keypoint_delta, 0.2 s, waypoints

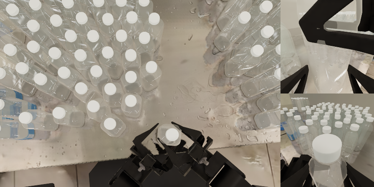R 68 677 16, -72 25 64, 66 -2 75, 47. L 69 754 11, 65 8 75, 76 0 -65, 72. Camera 872, 0 99 16, 100 0 0

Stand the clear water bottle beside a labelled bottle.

R496503502507499507492501490 L499497504473501522525500477
